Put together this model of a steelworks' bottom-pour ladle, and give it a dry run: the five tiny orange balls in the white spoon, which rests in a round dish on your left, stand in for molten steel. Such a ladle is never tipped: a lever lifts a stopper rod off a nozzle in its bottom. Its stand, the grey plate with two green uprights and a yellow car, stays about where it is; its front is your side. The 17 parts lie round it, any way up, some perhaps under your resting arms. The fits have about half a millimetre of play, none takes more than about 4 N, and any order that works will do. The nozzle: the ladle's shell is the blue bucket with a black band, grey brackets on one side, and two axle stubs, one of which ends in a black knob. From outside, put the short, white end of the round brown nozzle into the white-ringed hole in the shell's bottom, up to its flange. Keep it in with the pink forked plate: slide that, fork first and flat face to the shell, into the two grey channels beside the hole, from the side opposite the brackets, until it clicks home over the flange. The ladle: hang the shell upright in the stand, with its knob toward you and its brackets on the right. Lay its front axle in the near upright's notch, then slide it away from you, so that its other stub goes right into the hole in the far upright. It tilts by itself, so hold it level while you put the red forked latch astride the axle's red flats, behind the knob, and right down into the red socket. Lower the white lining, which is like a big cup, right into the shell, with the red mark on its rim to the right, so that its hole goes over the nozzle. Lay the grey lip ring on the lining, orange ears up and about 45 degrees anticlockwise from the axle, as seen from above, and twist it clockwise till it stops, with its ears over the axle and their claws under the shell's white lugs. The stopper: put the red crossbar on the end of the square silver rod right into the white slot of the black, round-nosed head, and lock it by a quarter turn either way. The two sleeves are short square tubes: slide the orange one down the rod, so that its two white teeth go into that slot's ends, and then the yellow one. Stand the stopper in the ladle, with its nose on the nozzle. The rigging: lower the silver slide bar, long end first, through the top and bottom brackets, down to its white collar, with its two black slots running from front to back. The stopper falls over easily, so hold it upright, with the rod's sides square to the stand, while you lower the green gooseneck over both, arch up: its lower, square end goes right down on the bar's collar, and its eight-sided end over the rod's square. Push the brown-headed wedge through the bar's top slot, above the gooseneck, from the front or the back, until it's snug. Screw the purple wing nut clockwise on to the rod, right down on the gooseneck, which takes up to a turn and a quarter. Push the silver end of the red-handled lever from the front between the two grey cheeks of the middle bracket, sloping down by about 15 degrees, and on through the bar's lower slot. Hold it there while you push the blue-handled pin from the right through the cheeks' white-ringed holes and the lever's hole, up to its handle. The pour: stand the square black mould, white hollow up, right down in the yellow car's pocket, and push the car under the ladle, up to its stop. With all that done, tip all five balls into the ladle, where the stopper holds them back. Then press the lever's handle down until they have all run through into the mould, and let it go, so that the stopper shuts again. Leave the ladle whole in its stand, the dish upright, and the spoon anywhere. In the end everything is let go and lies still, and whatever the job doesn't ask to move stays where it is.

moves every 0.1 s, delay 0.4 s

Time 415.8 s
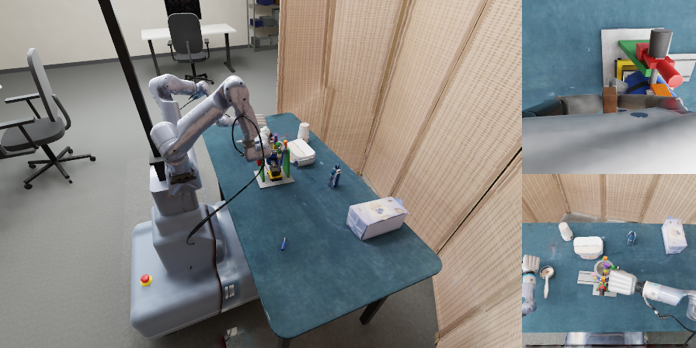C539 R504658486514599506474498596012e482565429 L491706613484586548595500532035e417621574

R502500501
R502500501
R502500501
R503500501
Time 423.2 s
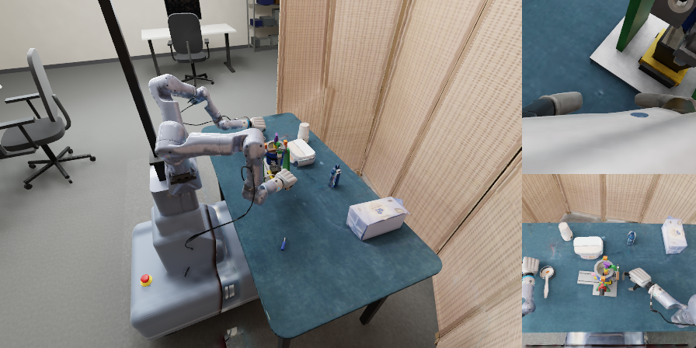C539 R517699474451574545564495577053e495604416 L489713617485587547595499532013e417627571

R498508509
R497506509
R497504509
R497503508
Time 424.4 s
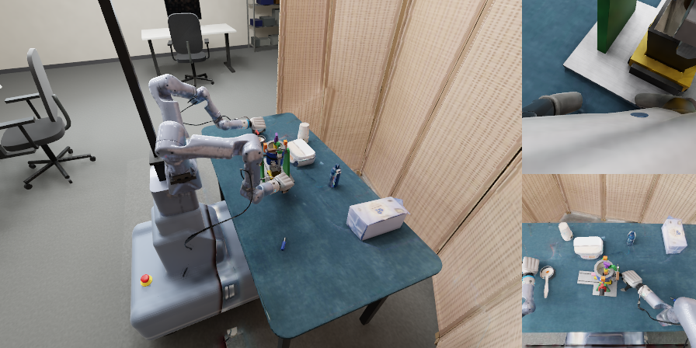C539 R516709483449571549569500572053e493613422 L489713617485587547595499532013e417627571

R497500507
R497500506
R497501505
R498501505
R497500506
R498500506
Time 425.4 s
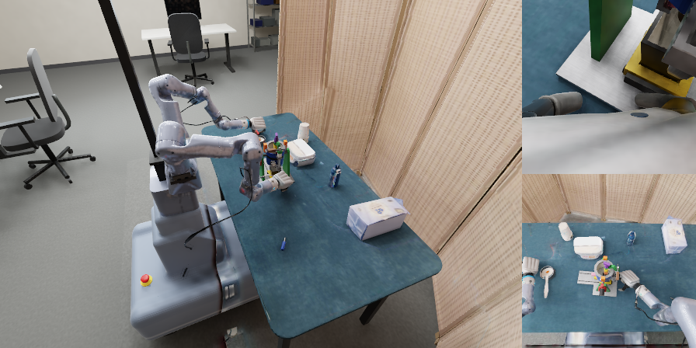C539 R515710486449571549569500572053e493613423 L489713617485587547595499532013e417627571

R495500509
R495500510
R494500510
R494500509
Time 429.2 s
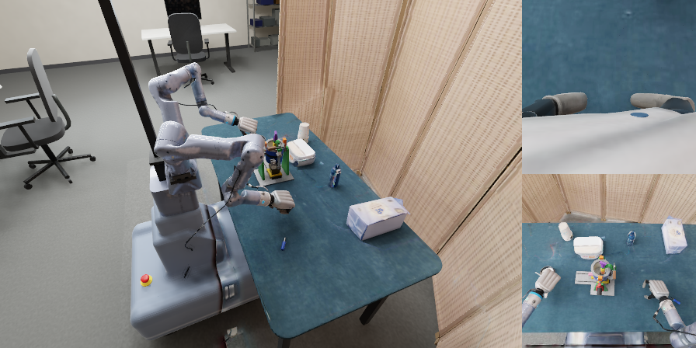C539 R518705444473583548592507538044e495605408 L480692568503592539597507477013e408600582

R500500482497507499500 L495497478498507501493
R501499482497507499500 L495497479498507501493
R500500476495509499500 L492497472497509501493
R500500469494511499500 L490496464496511501493
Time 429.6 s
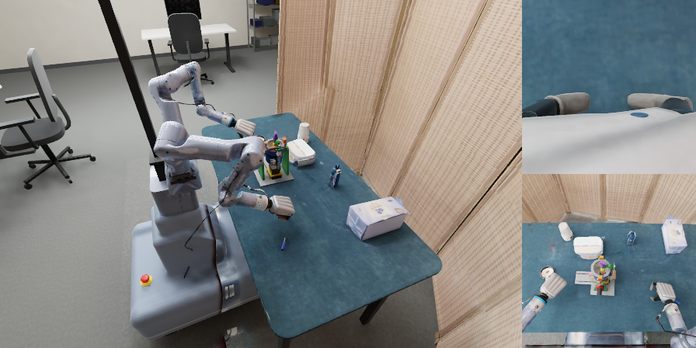C539 R519705434481586546596507527037e495606406 L477691557505594535594508466013e408598582

R500500482497507499500e498503490 L494498479498507501493
R500500482497507499500e498503489 L494497479498507501493e507496498
R501499476496509499500 L491496472497509502493
R501499469495511499500 L489495464496511502493
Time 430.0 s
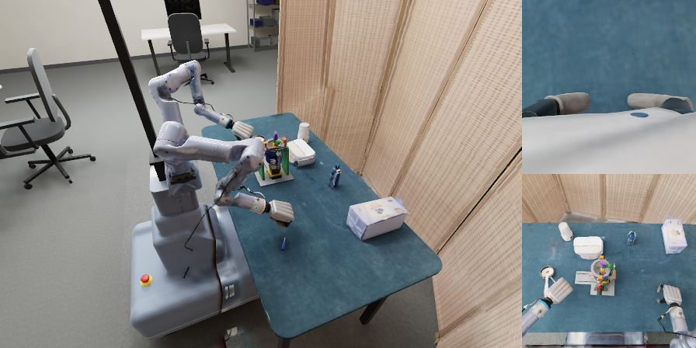C539 R519705425488590543599507514037e494607405 L475690547508595530589507455013e409597582

R500500482497507499500 L493497479498507501493
R500500481497507499500 L493497478498507501493
R500500476496509499500 L490496471497509501493
R501500468494511499500 L488495464496511501493
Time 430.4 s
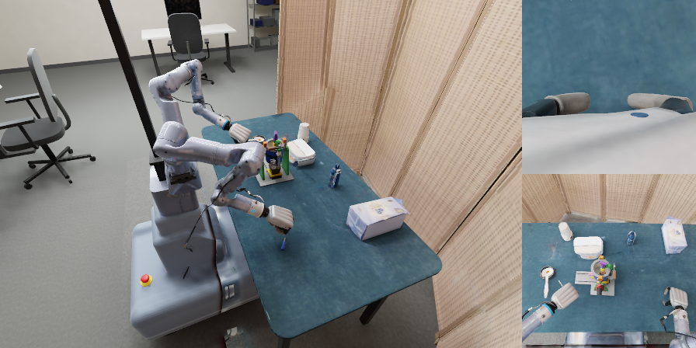C539 R520705414495592538600506500037e494609401 L471688534509597525582507443013e411596582

R501500482497507499500 L493498478497507501493
R500500482497507499500 L493498478497507501493
R501500475495509499500 L491496472497509501493
R500500469494511498500 L489495464496511501493
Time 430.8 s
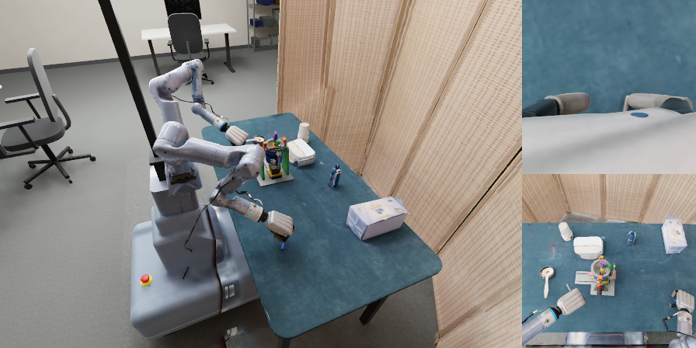C539 R520705406499594533599504490037e493610400 L468687525510597521576506435013e412595581

R500500482497506499500 L493497478498507501493
R499501495 L494497477498507501493
L493495470497509500493
L491493463496511500493
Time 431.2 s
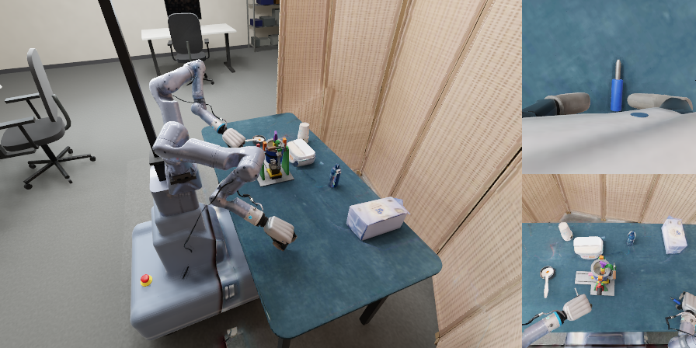C539 R521705396505596527598501478037e493611398 L465686515511598515568503427013e415596580

L495495478498507500493
L498494478498507500493
L499492470498510499493
L499489463498512499493
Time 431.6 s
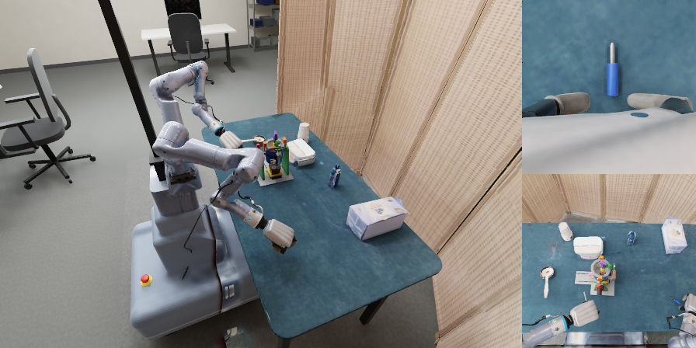C539 R521705393506597525597500475037e492612397 L463684504511599510559501419013e419597579

L507486468499511498493e526490483
L516482472501510497493
L520482477502509495493
L522484486503506495493
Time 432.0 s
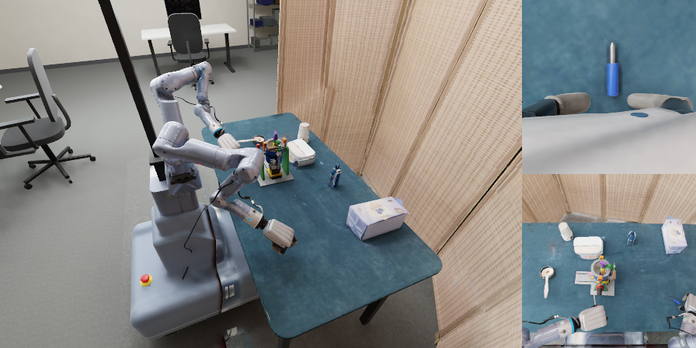C539 R521705393506597525597501475037e492612397 L462681493513599506549498413013e425596575

L523487495504504496493
L521489498503503497493
L518492499503503497493
L514493499502502497493
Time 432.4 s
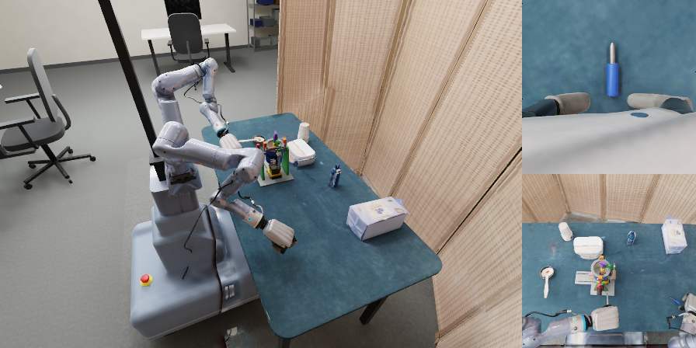C539 R521705393506597525597500475037e492612397 L468675482518598504536497407013e434591569

L509495499502501498493
L507499500
L508501502
L509501502
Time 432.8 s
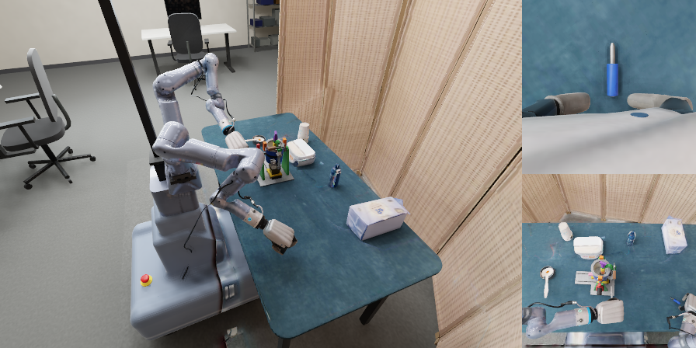C539 R521705393506597525597500475037e492612397 L475671481522597507533500406013e436585566

L508501502
L507501502
L507501502
L504501501
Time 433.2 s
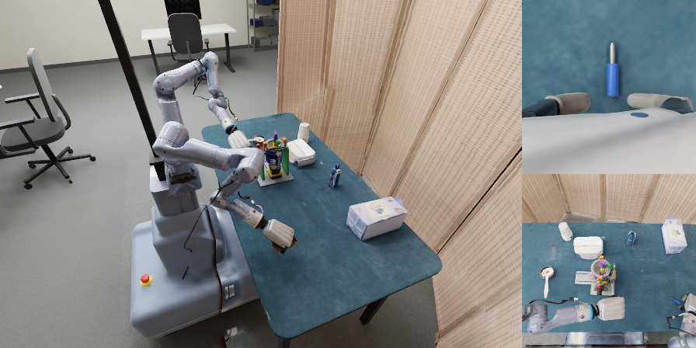C539 R521705393506597525597500475037e492612397 L478670481522597508533501405013e437584565

hold
hold
hold
R501507502
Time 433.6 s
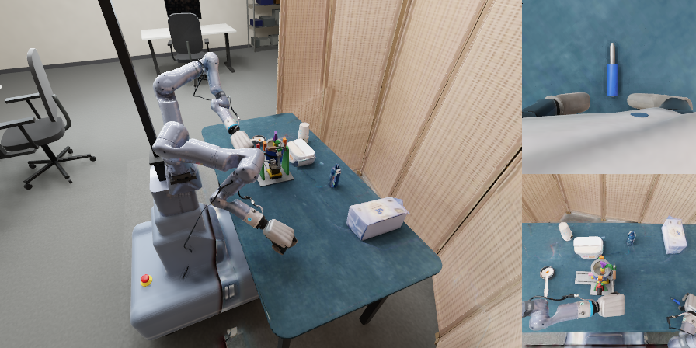C539 R521705393506597525597500475037e492612397 L481670482523597508532501405013e437584565

R501512503
R499511503
R500509501
R500509501
R499508501
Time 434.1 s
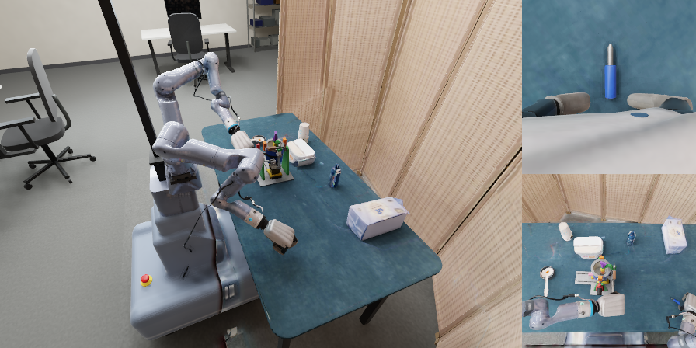C539 R521706394506597525597500475037e492613398 L481670482523597509532501405013e437584565

R499507501
R500507501
R499507501
R499504501
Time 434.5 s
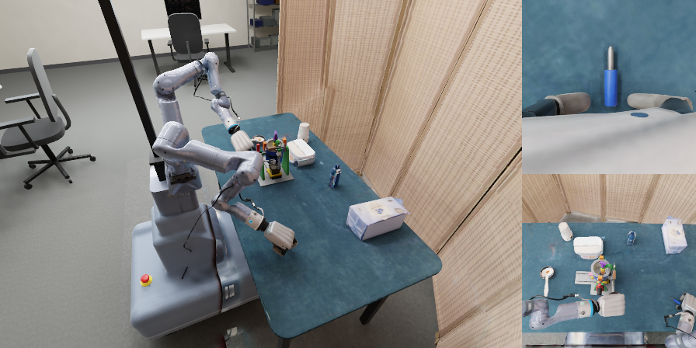C539 R521710395506597525597500475037e492616399 L481670482523597509532501405013e437584565

hold
R498502500500501500482
R498503500500501500482
R499502499500501500488
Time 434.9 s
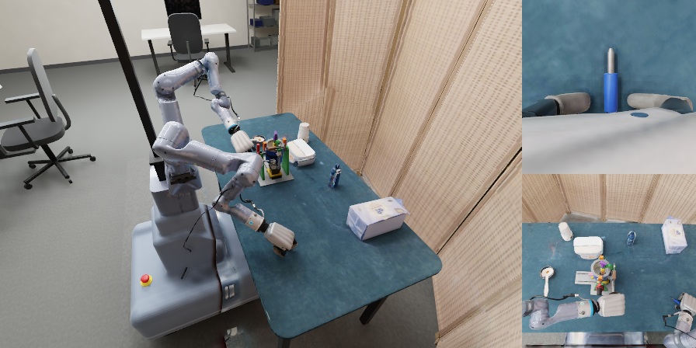C539 R522712395506597525597500475037e491618399 L481670482523597509532501405013e437584565

R500501499500500500495
R500501500500500500489
R500501500500500500492
R499501500500500500493
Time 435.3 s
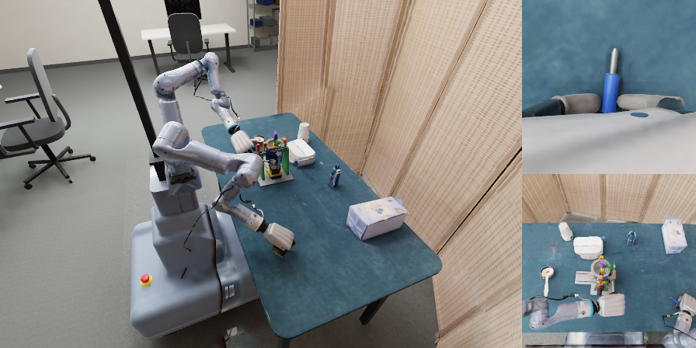C539 R521713396506597525597500475015e491619400 L481670482523597509532501405013e437584565

R499501500500500500493
R499501500500500500493
hold
hold
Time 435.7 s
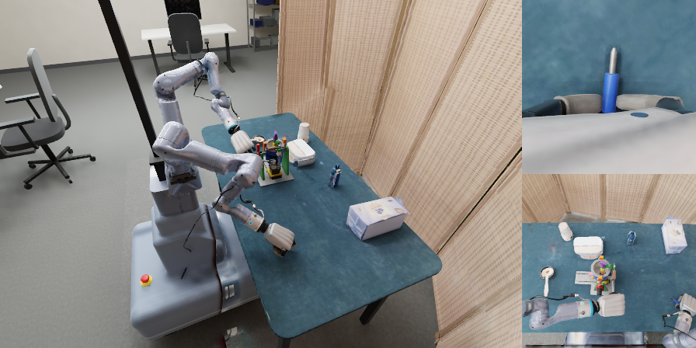C539 R522713395507597525597500475012e491619400 L481670482523597509532501405013e437584565

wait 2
R499487500
R499474501
R505472514500497504493
R506479528500494508493
R506484534501493508493
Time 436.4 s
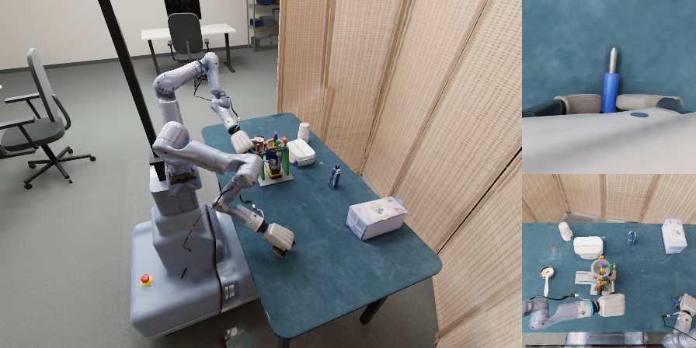C539 R521713396506597525597500475012e491618400 L481670482523597509532501405013e437584565

R504487533501493509493
R504487534501493509493
R505487535501493509493
R505488535501493510493
